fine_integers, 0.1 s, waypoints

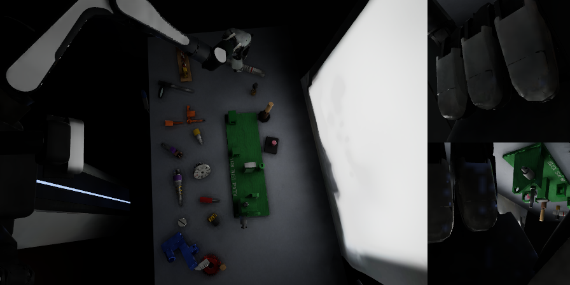R 301 -368 182, -35 11 -93, -93 -9 35, 95, tips 28 134 69, 31 10 79, 22 72 5, 35 72 -11, 50 70 -24. L 531 437 30, 62 -33 -71, 47 88 0, 38, tips 36 -103 73, 37 -39 75, 19 -71 12, 34 -70 -2, 41 -78 -26. Camera 358 -130 866, 3 29 -96, 99 -11 0
30080,-36827,18152,21452,-20023,-5115,9500,2756,13436,6866,3064,1031,7869,2190,7215,462,3498,7226,-1073,5049,6968,-2375,53131,43728,2994,5731,23066,-2387,3840,3624,-10322,7301,3696,-3903,7461,1936,-7058,1189,3430,-7012,-228,4102,-7798,-2631

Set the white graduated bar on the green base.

30191,-37020,18175,21414,-20040,-5064,9500,2756,13436,6866,3064,1031,7869,2190,7215,462,3498,7226,-1073,5049,6968,-2375,53577,43294,1668,5819,23094,-2329,3453,3616,-10376,7313,3695,-3854,7475,1936,-7058,1189,3430,-7012,-228,4101,-7798,-2632
